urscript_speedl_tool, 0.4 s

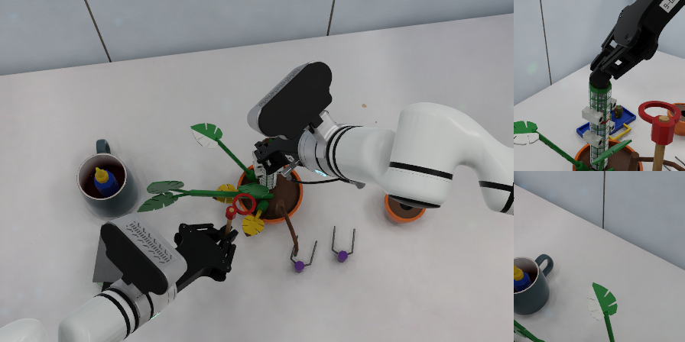R 16 812 349, -41 81 41, 70 -1 71, 18. L -39 864 235, 57 57 59, 73 -1 -69, 5. Camera 1030, 0 94 35, 100 0 0

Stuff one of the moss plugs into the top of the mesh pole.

speedl(in_tool([0.000, 0.000, 0.001, 0.00, 0.00, 0.00]), a=5) # right
rq_move(120) # right
speedl(in_tool([0.000, 0.000, 0.000, 0.00, 0.00, 0.00]), a=5) # left
rq_move(255) # left
